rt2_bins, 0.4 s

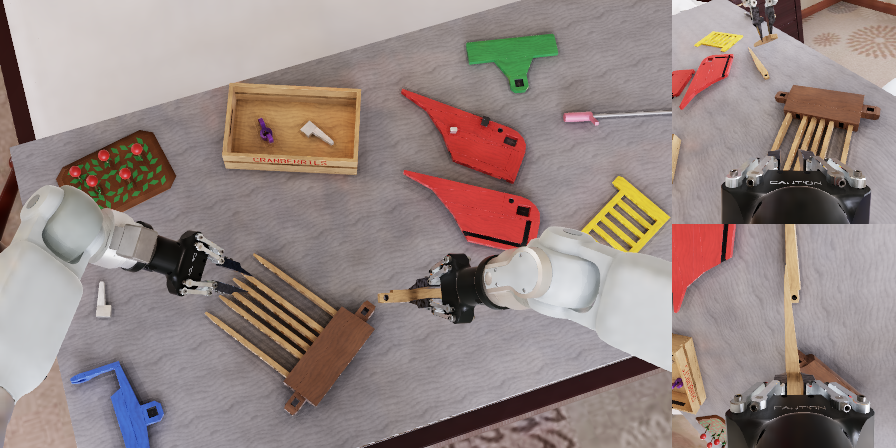R 448 -172 217, 25 45 -85, -96 19 -18, 17. L 535 59 188, -25 -67 -70, -86 49 -17, 23. Camera 164 15 1458, 32 -8 -95, -25 -97 0

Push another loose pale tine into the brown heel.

0 153 162 147 172 119 97 255 135 139 146 89 138 168 194
